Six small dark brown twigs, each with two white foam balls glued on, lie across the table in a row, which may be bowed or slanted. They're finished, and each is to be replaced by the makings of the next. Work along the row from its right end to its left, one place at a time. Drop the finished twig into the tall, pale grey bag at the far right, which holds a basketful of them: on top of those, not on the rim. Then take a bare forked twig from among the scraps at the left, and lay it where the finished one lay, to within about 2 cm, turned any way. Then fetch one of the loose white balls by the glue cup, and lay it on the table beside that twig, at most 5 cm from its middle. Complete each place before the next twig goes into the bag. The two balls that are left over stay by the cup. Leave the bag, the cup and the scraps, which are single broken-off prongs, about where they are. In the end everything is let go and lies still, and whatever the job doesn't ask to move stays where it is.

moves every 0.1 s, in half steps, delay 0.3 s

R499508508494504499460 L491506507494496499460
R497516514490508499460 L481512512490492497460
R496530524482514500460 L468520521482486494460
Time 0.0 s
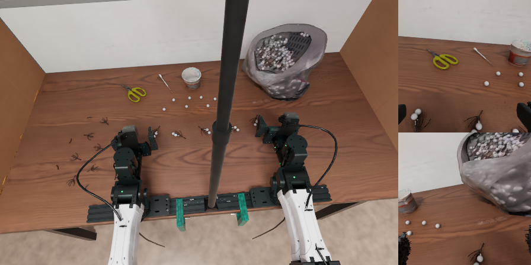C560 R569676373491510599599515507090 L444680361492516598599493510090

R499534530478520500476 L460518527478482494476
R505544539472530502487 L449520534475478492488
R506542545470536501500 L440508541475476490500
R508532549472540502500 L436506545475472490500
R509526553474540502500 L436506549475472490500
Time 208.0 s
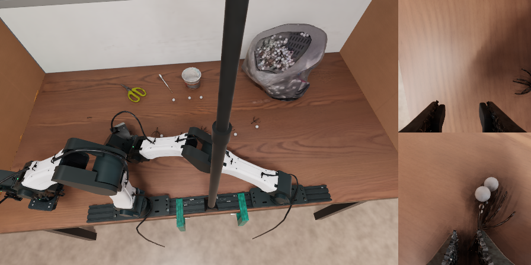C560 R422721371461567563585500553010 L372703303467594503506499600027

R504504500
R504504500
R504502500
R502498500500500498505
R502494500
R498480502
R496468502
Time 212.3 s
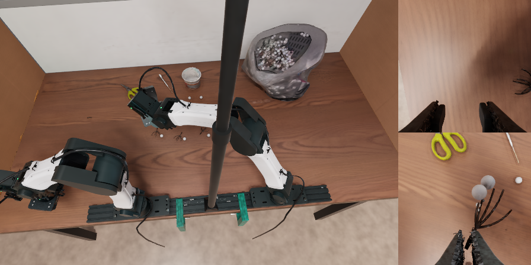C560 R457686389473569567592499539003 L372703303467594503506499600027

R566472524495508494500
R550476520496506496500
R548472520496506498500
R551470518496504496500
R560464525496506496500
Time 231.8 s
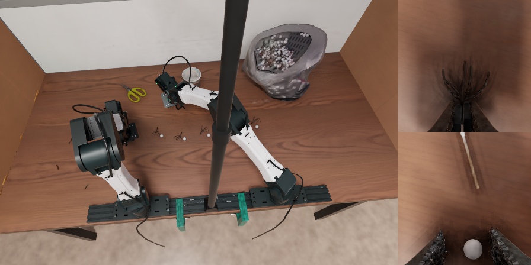C560 R469721429482581556595499532033 L423720375490595531595500531001

R502500500500500500477 L500500500500500500527
R502500500500500500477 L500500500500500500527
R502500500500500498489 L500500500500500500515
hold
hold
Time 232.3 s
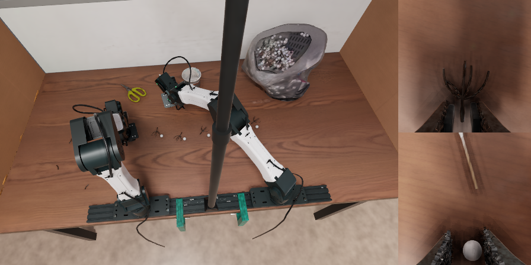C560 R469722429482581556595499532017 L423721375490595531595500531020

hold
R500496500 L500496500
R500492500 L500492500
R498480502 L498480502
R496468502 L498468504
R488448495 L488446505
R479428492503500506500 L475422512510500503500
R474430496505500508500 L474428518514500505500
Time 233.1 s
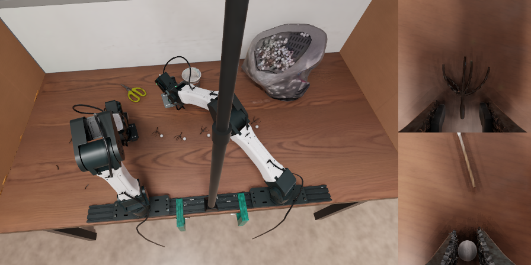C560 R470722428484582555595497531013 L424721373491595528595500531027

R474430504509500511500 L476444522514502505500
R475432512511500513500 L484464517510502505500
R479432516511500513500 L487470515508502503500
R481432516511500513500 L487470515510500503500
R479432516511500513500 L487470515510500503500
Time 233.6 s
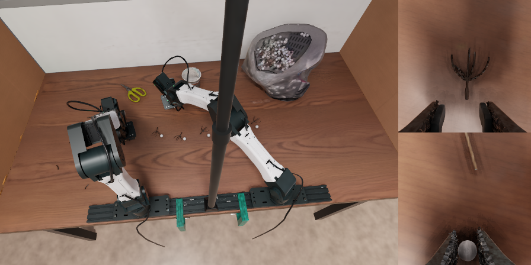C560 R470721425487584552595495532013 L423715372491596527595500531027

R481436514509500513500 L489474515508500505500
R485444511509500511500 L493482511
R489460507505500506500 L498492504
R496486502
R498506498
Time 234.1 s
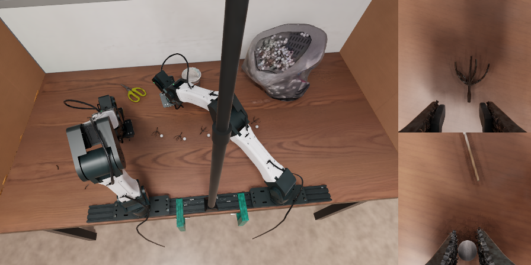C560 R468717426485582555595497531013 L422712374490595531595500531027

R503516494
R503514494
R502514496
R502514496
R502514496
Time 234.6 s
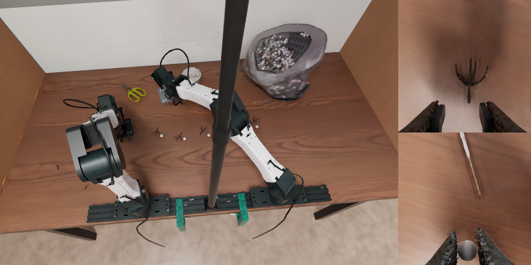C560 R467711428482580557595499531013 L422712374490595531595500531027

R502512496
R502512496
R502512498
R502512498
R495508490498496500500 L489498491500496500500
R488504479498490500500 L479496484500490500500
R477500464498484500500 L466494473500484500500
R468488455500476500500 L459494462500478500500
R455468444502468502500 L450496451498472498500
R447452439504464504500 L445498441496468498500
R443450435504462504500 L443502435496468498500
R444460433504460504500 L445502435496468498500
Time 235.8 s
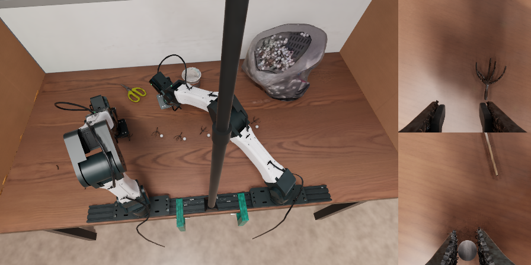C560 R464716421481583553593498537013 L416709371487594532592500539027

R446472431502460502500 L451504436494468497500
R448478429502458502500 L455508438494470495500
R448478429502458502500 L459508444496472498500
R448474429502458504500 L460504450496474498500
R446470429502458504500 L466504455496476498500
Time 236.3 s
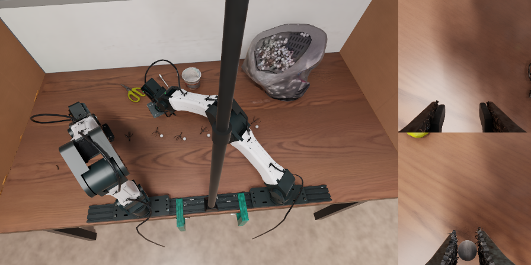C560 R453713408469582548582498557013 L403705361480594529581499558027

R446470429502458504500 L465502459496478498500
R446472429504458504500 L465498467498480500500
R444472429504458504500 L466496471498482500500
R444476429503458506500 L470496477500484500500
R444478431501458506500 L474498478498486500500
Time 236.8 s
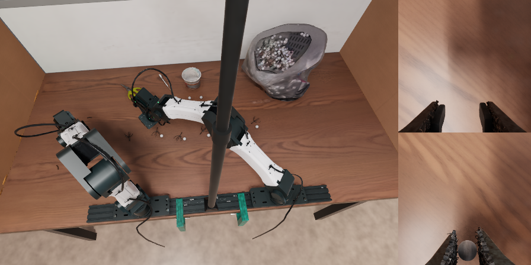C560 R443713394459583538566498575013 L395705352478594524571499571027

R460478454501470506500 L483500484498490500500
R463494467501478506500 L487502489498492500500
R468510473502484504500 L487504491498492500500
R468520475502486504500 L487504489498492500500
R474522480502488504500 L489504491498494500500
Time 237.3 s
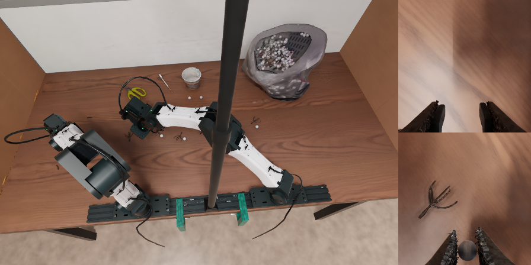C560 R435713381451583528549499587013 L390703348475594523565499576027

R483536486500490502500 L493506493498494500500
R491540491500494500500 L495506494
R497548492498494496500 L495506494
R501556488497494494500 L495506494
R501558488497494494500 L494504495
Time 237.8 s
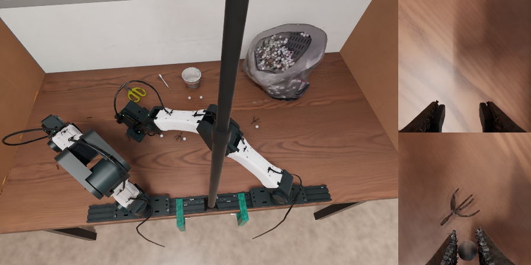C560 R430712377446580527545499590013 L389703347475594522563499577027

R501552490498496496500 L496504498
R501550490498496496500 L496504498
R503552488497496494500 L498504498
R507550489497496494500 L498504500
R507544493497496494500
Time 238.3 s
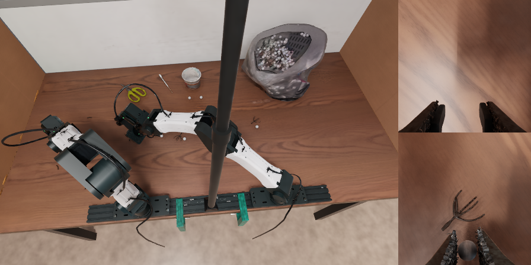C560 R428715377446579527544499590013 L389703347474594521562499578027

R506538495499496494500
R506536495498496496500
R506536495498496496500
R506536495497498494500
R506532495497498494500
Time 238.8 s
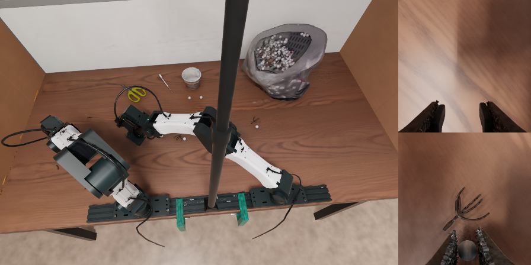C560 R428717376446580527544499590013 L388704346474594521562499579027

R502520496
hold
hold
R500502498500498500515
R500502498500498500515
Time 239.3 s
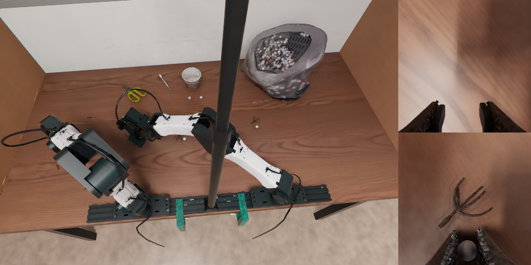C560 R429722376448581526543499590013 L388704346474594521562499579027

R500502498500498500509
hold
hold
hold
R500498498
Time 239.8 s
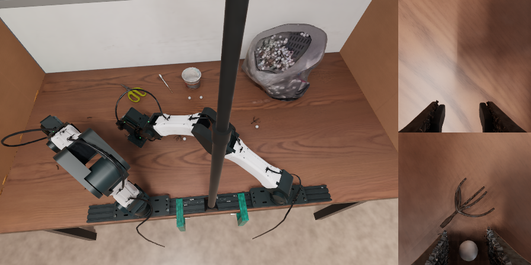C560 R429722376447581526542499591027 L388704346474594521562499579027

R500494498
R500486498
R500476500
R502458498
R504440498
R515418493
R523398492503502506500
R539378485505502510500
R552362478507502513500
R565354473507502515500
